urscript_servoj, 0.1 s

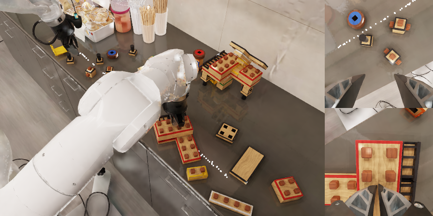R joints 28 -87 -63 -63 40 -31 55, 517 -94 64, 0 0 -100, 48 88 0, 0. L joints -66 -46 92 -94 -100 41 -25, 450 409 130, 26 1 -97, -46 -88 -13, 43. Camera 133 -458 807, 42 46 -78, 74 -67 0
servoj([0.4892, -1.5104, -1.0966, -1.1057, 0.7017, -0.5419, 0.9595]) # right
rq_move(255) # right
servoj([-1.1452, -0.8034, 1.6105, -1.6341, -1.7371, 0.7081, -0.4296]) # left
rq_move(111) # left

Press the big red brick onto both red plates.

servoj([0.4591, -1.5137, -1.1045, -1.1154, 0.6925, -0.5396, 0.9491]) # right
rq_move(108) # left
